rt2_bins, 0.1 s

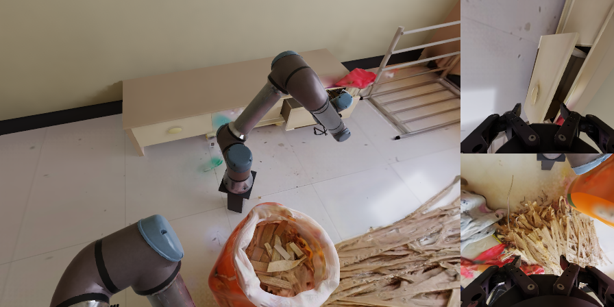R 381 -444 731, 49 1 -87, -3 100 -1, 88. L 410 1022 365, 0 66 -75, -66 57 49, 87. Camera 139 -183 1349, -18 56 -81, 95 30 0

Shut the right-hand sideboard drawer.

0 128 128 128 128 128 128 0 134 133 117 131 125 128 1
